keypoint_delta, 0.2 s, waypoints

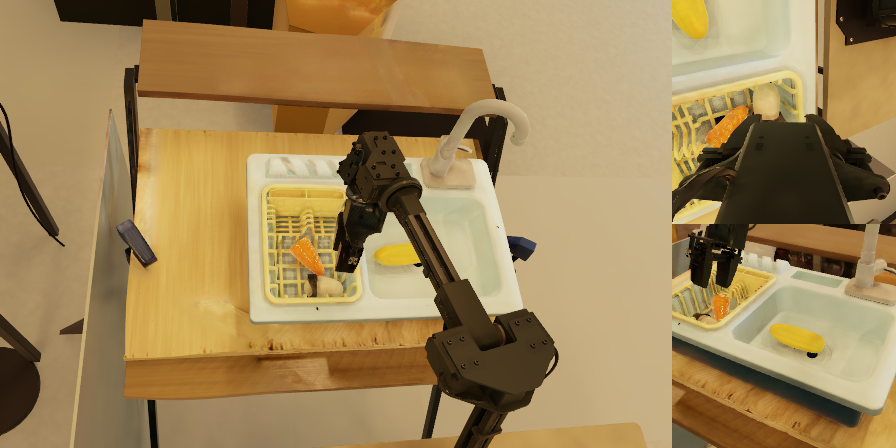R 128 656 313, -4 90 -43, -1 -43 -90, 37. Camera 770, 16 87 47, 98 -18 0

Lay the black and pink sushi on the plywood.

R496514499502497490500498500
